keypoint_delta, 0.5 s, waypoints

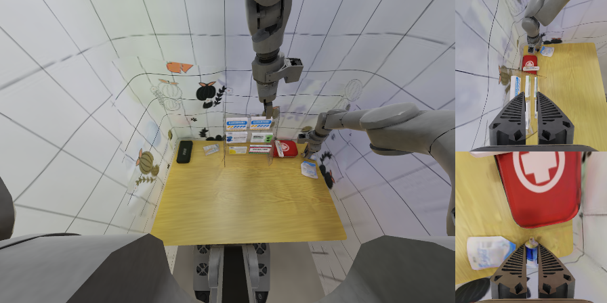R 543 724 514, 19 98 8, 24 -13 96, 30. L 173 343 467, 27 94 23, 3 23 -97, 31. Base. Head 0 53. Camera 745, 0 80 60, 100 0 0

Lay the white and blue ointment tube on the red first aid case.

R465435489499499500496502491 L500500500500501500500501500 B500500500 E500500
